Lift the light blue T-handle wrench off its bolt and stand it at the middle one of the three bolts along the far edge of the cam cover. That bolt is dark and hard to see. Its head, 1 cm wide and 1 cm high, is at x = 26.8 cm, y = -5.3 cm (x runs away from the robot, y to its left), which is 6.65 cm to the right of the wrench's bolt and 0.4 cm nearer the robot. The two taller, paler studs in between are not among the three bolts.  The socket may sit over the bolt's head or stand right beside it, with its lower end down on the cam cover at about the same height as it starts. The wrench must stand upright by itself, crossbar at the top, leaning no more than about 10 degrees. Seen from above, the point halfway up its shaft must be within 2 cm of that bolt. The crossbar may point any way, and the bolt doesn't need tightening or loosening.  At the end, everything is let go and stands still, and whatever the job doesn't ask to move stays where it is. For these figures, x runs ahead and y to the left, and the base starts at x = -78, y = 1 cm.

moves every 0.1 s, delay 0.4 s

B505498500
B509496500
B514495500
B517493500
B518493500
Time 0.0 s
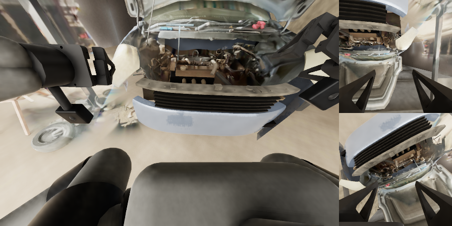C547 R577526317497561579412461526089e619558232 L453527315500538593400500500089e416565228

B518492500
B518492500
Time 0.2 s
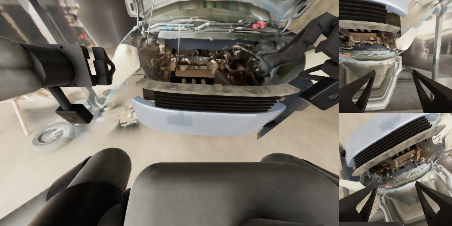C547 R577526317497561579412461526089e619558232 L453527315500538593400500500089e416565228

B518492500
B518492500
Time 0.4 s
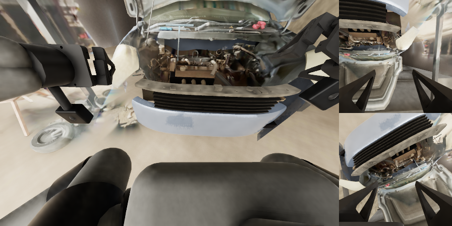C547 R577526317497561579412461526089e619558232 L453527315500538593400500500089e416565228

B518492500
B518492500
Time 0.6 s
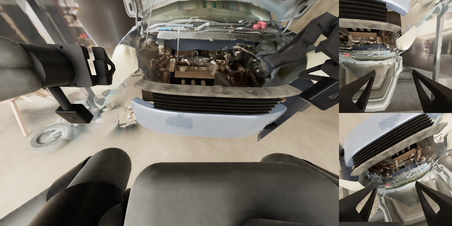C547 R577526317497561579412461526089e619558232 L453527315500538593400500500089e416565228

B518492500
B518492500
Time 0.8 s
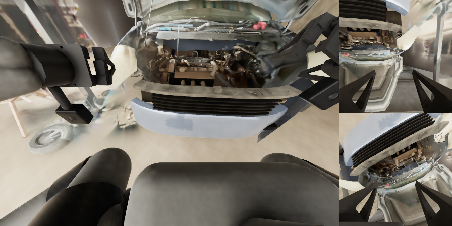C547 R577526317497561579412461526089e619558232 L453527315500538593400500500089e416565228

B518492500
B518492500
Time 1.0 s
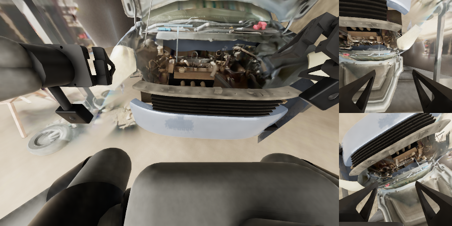C547 R577526317497561579412461526089e619558232 L453527315500538593400500500089e416565228

B518493500
B518493500
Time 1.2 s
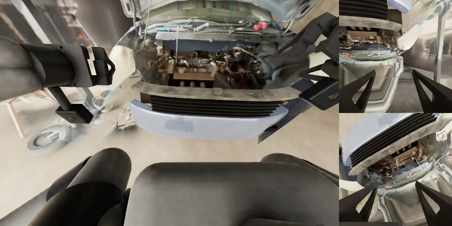C547 R577526317497561579412461526089e619558232 L453527315500538593400500500089e416565228

B518493500
B518492500
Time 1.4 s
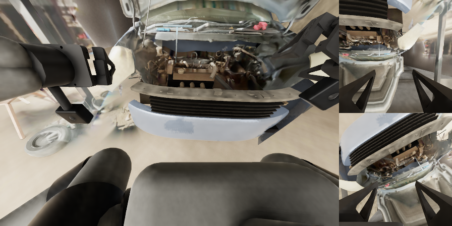C547 R577526317497561579412461526089e619558232 L453527315500538593400500500089e416565228

B518492500
B518492500
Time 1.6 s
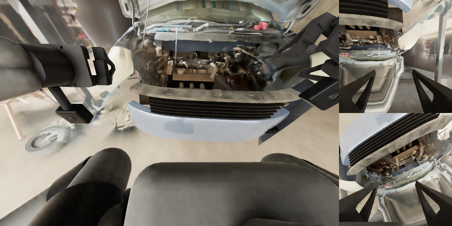C547 R577526317497561579412461526089e619558232 L453527315500538593400500500089e416565228

B518492500
B518492500
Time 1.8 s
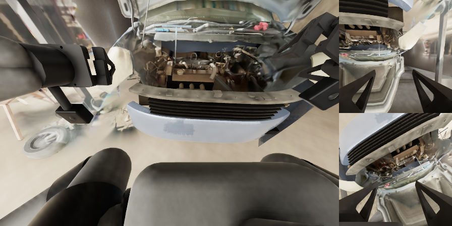C547 R577526317497561579412461526089e619558232 L453527315500538593400500500089e416565228

B518492500
B518492500
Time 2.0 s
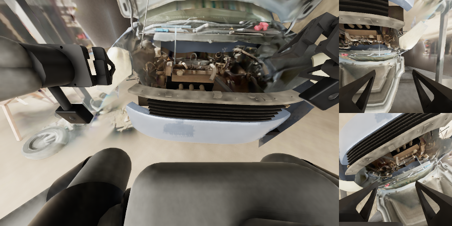C547 R577526317497561579412461526089e619558232 L453527315500538593400500500089e416565228

B518492500
B518492500
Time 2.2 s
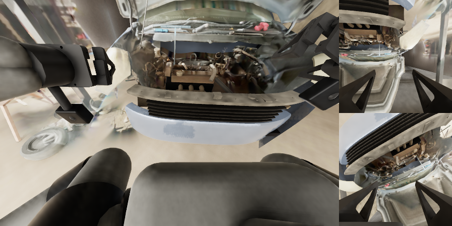C547 R577526317497561579412461526089e619558232 L453527315500538593400500500089e416565228

B518492500
B518492500
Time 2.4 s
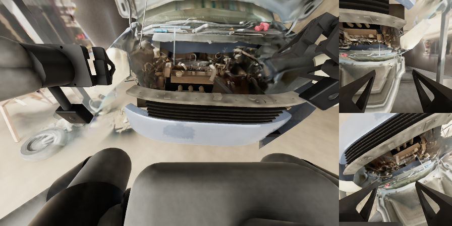C547 R577526317497561579412461526089e619558232 L453527315500538593400500500089e416565228

B518492500
B518493500
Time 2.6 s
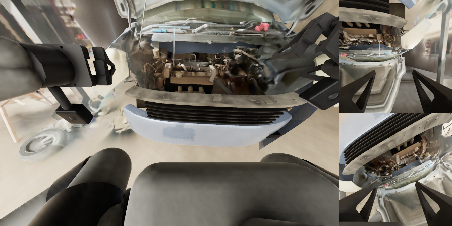C547 R577526317497561579412461526089e619558232 L453527315500538593400500500089e416565228

B518493500
B518493500
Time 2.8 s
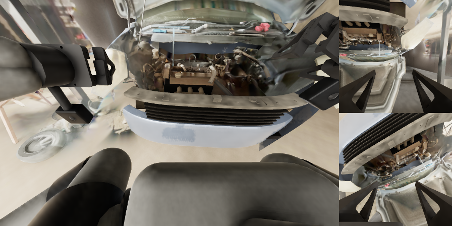C547 R577526317497561579412461526089e619558232 L453527315500538593400500500089e416565228

B518492500
B518492500
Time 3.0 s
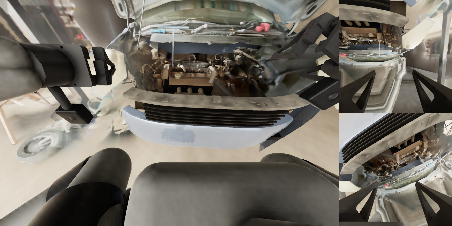C547 R577526317497561579412461526089e619558232 L453527315500538593400500500089e416565228

B518492500
B518492500
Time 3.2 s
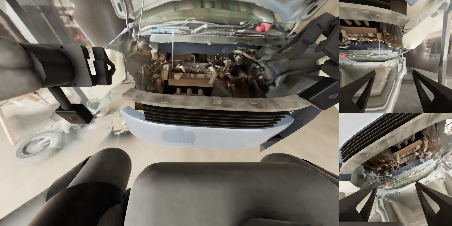C547 R577526317497561579412461526089e619558232 L453527315500538593400500500089e416565228

B518492500
B518492500
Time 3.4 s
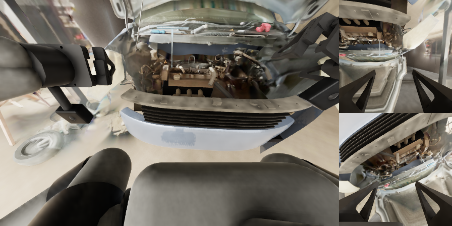C547 R577526317497561579412461526089e619558232 L453527315500538593400500500089e416565228

B518492500
B518492500
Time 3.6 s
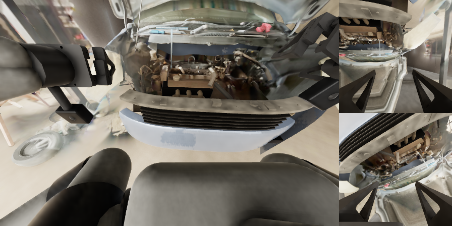C547 R577526317497561579412461526089e619558232 L453527315500538593400500500089e416565228

B518492500
B518492500
